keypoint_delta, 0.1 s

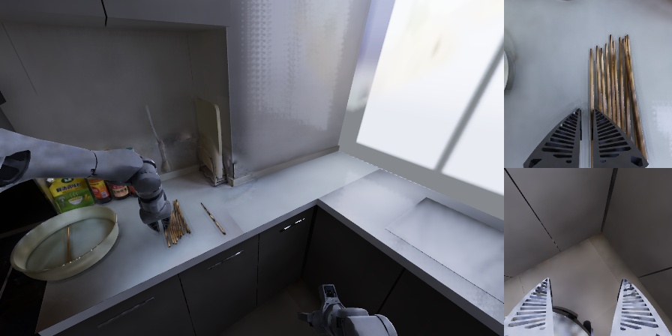R 247 857 392, -1 87 48, 100 0 2, 118. L -363 619 598, -17 94 30, 86 0 51, 19. Base. Camera 641, 0 49 87, 100 -1 0

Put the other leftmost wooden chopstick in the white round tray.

R500500500 L495498500503498504495499499 B500500500
